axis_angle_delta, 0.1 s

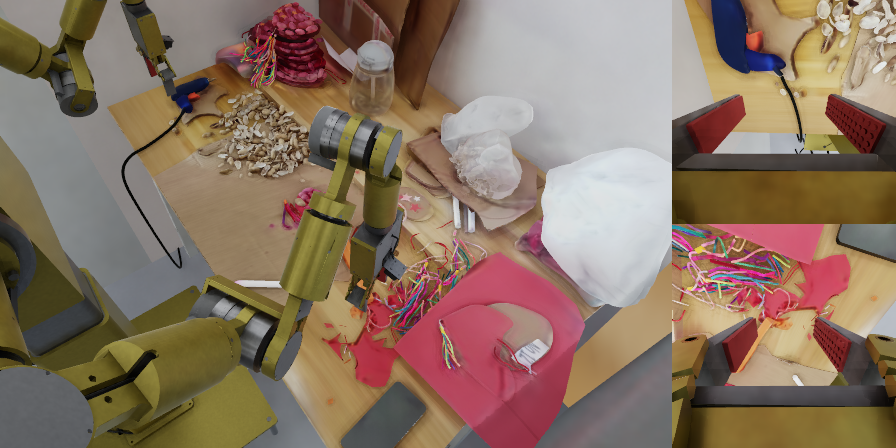R 474 -306 87, -1 -1 -100, -93 -37 1, 62. L 407 439 104, -1 0 -100, 2 -100 0, 83. Camera 182 -609 857, 34 48 -81, 81 -58 0

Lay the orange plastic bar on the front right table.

right position: 1.7 4.0 -0.6; rotation: 0.02 -0.02 -1.00 15.9; gripper: 5.5
left rotation: -0.45 -0.81 0.36 0.1
